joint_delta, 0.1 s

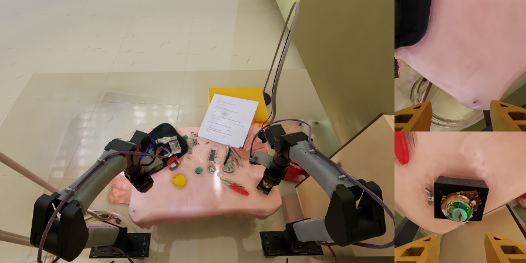R joints 13 82 57 -66 0 -46, 221 -260 93, -2 0 -100, 85 -52 -1, 34. L joints -20 78 56 -68 0 25, 202 239 101, 0 0 -100, -71 -71 0, 45. Camera -114 20 894, 57 1 -82, -1 -100 -1

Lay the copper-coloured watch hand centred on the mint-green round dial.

R499485517472498499501 L500500500500500500501
